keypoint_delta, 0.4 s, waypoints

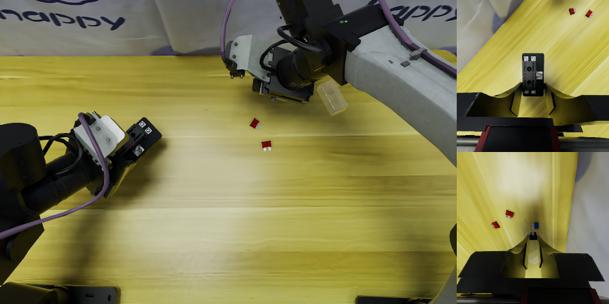R 97 577 256, -37 92 14, 14 -10 99, 18. L -198 562 132, 53 60 60, 69 11 -72, 50. Camera 629, -1 97 23, 100 1 0

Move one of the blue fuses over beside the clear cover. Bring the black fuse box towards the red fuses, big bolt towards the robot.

R513477500503498492483499464 L545478531508497477547498470
